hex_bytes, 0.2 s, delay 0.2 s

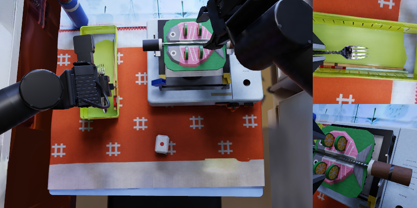R 107 598 289, -29 96 6, 23 13 -96, 57. L -179 768 188, -3 98 18, 99 1 14, 13. Camera 843, -2 98 19, 100 2 0

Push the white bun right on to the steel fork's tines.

7148FE8357AB83368373C8347F078A7FD93C865FFF
